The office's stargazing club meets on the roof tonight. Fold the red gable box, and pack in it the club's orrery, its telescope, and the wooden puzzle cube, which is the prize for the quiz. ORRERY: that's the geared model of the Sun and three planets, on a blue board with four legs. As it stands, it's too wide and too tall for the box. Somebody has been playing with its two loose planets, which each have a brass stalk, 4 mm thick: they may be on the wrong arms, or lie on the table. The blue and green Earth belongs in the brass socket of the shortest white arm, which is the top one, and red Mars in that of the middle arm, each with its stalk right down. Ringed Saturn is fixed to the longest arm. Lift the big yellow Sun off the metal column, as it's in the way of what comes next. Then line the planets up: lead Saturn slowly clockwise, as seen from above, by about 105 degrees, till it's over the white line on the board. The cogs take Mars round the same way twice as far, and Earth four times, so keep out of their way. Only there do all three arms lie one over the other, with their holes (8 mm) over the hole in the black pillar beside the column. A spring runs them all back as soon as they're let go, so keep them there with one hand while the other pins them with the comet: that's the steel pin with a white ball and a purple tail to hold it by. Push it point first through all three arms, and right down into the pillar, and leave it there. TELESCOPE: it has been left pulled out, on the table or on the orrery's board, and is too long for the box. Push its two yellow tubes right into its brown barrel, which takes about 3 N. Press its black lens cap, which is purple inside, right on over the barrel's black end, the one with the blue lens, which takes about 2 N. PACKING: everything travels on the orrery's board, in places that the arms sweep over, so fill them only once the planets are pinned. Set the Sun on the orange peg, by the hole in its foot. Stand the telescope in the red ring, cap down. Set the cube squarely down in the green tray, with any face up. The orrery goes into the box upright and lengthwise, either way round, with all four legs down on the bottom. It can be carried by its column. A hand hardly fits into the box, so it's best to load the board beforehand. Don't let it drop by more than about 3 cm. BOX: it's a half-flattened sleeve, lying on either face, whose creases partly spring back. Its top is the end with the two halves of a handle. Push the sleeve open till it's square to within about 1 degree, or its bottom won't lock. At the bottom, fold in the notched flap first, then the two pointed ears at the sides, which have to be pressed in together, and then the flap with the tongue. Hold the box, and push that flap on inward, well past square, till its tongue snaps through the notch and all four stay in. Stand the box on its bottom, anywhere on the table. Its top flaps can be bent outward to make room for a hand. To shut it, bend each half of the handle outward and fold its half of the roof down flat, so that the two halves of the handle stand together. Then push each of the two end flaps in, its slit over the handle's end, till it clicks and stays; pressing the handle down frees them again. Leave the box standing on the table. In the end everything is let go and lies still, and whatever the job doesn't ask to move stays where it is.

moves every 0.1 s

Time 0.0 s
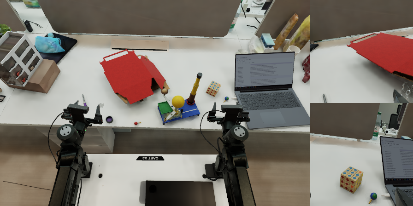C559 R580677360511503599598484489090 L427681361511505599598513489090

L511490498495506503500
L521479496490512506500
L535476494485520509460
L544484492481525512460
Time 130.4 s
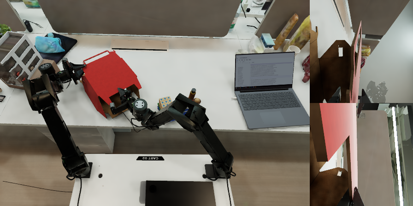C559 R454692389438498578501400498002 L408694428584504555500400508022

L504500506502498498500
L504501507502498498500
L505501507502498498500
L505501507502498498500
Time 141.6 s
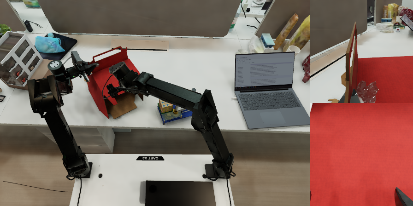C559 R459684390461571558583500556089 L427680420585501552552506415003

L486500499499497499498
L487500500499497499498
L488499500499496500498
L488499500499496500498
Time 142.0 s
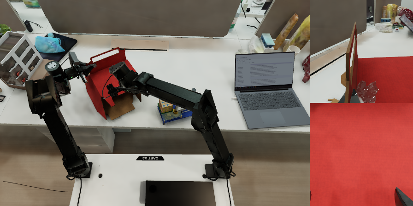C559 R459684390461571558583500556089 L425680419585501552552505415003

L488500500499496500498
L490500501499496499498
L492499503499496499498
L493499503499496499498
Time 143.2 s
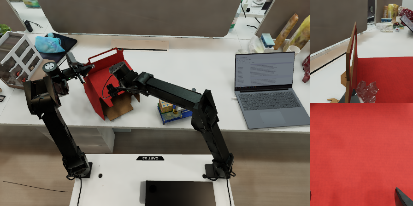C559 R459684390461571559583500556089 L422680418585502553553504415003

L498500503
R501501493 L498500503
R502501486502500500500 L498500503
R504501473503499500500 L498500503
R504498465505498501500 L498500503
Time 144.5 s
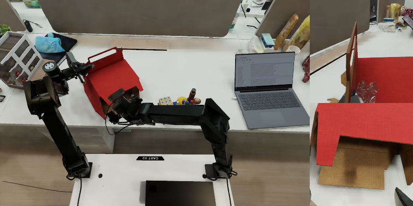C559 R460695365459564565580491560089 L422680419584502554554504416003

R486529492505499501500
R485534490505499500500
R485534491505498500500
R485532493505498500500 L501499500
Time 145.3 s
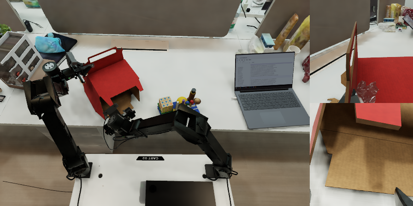C559 R451716363458559569578485560089 L422680419584502554554504416003

R492515513 L501499499
R494510506
R496504501
R501501502 L500498500
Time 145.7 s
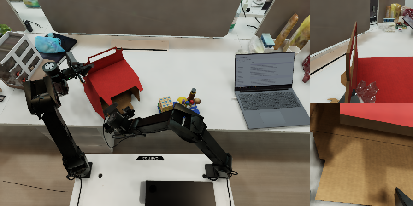C559 R449719366458559569578485560089 L422680419584502554554504416003

R506503504 L500497500
R510503507 L499495500500499500498
R512502508 L498494501
R513502509500498499500 L497493501
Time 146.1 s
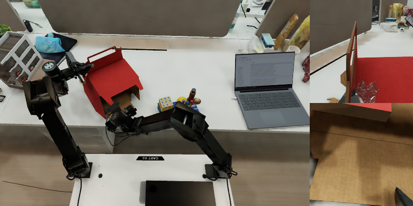C559 R452719368457559568578486561089 L421680419583502556556503417003

R513501509 L498492500
R514501510 L499491499
R514501510 L499492498501501500498
R511501507500500499500 L501493497
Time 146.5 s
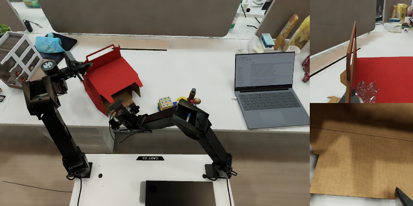C559 R455719371455559567576486563089 L419679421581502559559503419003

R510501507 L502493497
R510501507501500499500 L502494496501503500498
R511501508 L502494496501503500498
R510501507 L502494495501504500498
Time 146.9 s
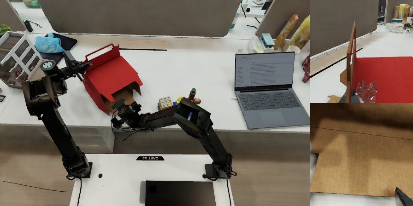C559 R457719372454559567576487564089 L419678421580502560560503420003

R510501507 L503494495501504500498
R511501507 L503494495501504500498
R513501508500501498500 L503495495501504500498
R511501507 L503495495501504500498
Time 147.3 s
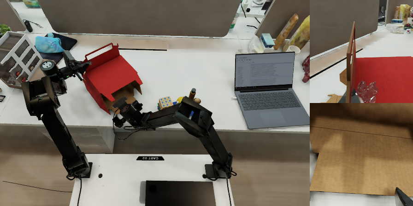C559 R459719374454559566575487565089 L418678421580502560560503420003

R508501505 L503496495501504500498
R507501503 L503497496501503500498
R507501503 L503499497
R506501504 L502500498
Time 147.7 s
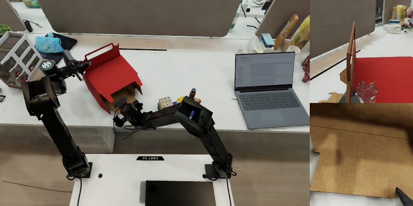C559 R459719374453559566575487565089 L419677420581501558558504419003

R506501504
R506501503
R505501503
R504501503
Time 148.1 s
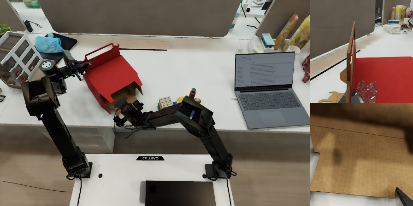C559 R460719374454559566575486565090 L419676420582501558558504419003

R503501503
R503500502
R503500502
R503501502
R502501502
R502500502
R502500502
R502501501
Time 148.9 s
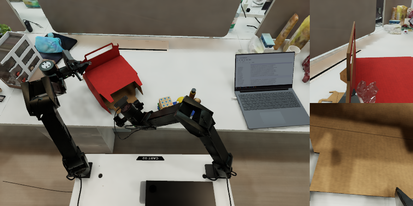C559 R460719375455559567576486564090 L419677420581501558558504419003

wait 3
R499500503
R498499506
R502499510 L500500498
R505499512 L499501497
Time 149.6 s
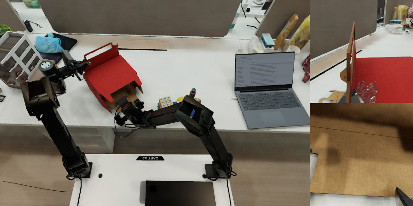C559 R461719377456560567576485563090 L418676420580501559559504420003

R507499512 L500501495
R507499510 L501502495
R501499504 L502501496
R496499499500497502500 L501500498
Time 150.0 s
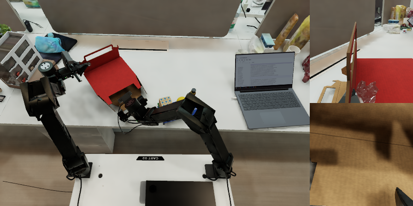C559 R465719382458559569578484561090 L418677418582501557557504418003

R492499494500496502500
R490499491499496502500 L499499502
R487497484499496502500 L499499503
R484495477498495502500 L498499503
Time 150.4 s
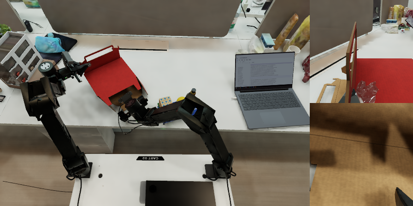C559 R466719382460558571579482559090 L419677418583501556556504418003

R491484473498495502500 L498499503
R496473468497494503500 L498499503
R495471472497494505500 L498499503
R493469479495495505500 L498500503
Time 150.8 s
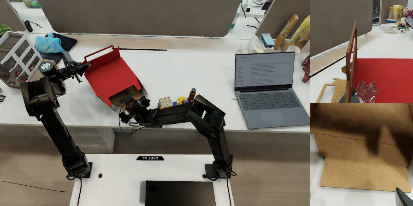C559 R470710376462559571579481558090 L419677418583501556556504417003

R492467483493495505500 L498502503
R489469485493495505500 L498502503
R486468489492496506500 L498504502
R486467490490496505500 L499505502
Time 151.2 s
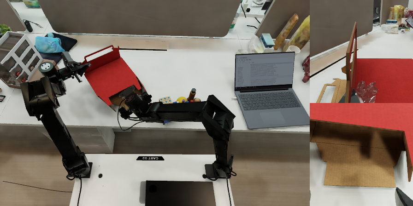C559 R471699376464562570581484556090 L418677418582501557557504418003

R486464492490497506500 L499506502
R480469500489497506500 L499506501
R475475507489496506500 L500505501
R478489500491495505500 L501505500
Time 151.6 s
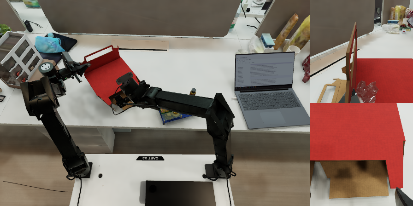C559 R469686382465566567584490553090 L418678419582501558558503418003

R477497500492494504500 L500505500
R472498503492494504500 L501505500
R471495506493494506500 L501505500
R475497502494494505500 L501504500
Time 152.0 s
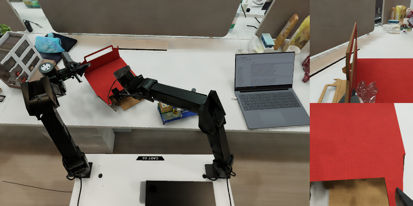C559 R466685389466569565585493552090 L418678419581501558558503419003

R476498497494494505500 L501504500
R476497495494494505500 L501502500
R477497494495494506500 L501502499
R479497493495494505500
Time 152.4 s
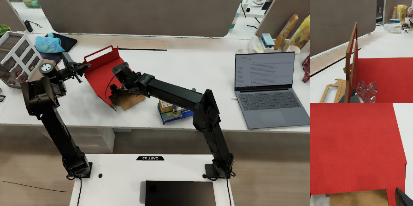C559 R463685392467570564586494551090 L418679419581501559559504419003

R478497493495494505500
R478497493495494506500
R479498493495493506500
R480498491496493505500
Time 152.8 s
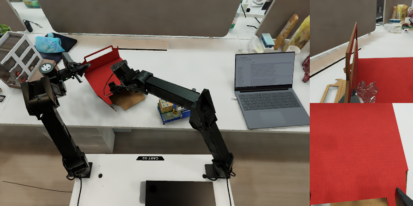C559 R462685395467571563586495551090 L418679419581501559559504419003

R481498489496493505500
R481498487497493505500
R481498487497493505500
R481497487497493505500
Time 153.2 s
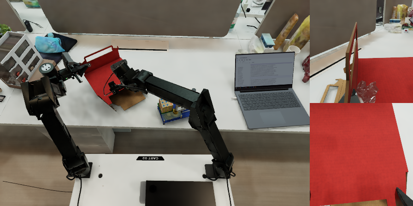C559 R461685395467571562586495551090 L418679419581501559559504419003

R481497487497493505500
R485498489497494504500
R491499494498497503500
R496499497
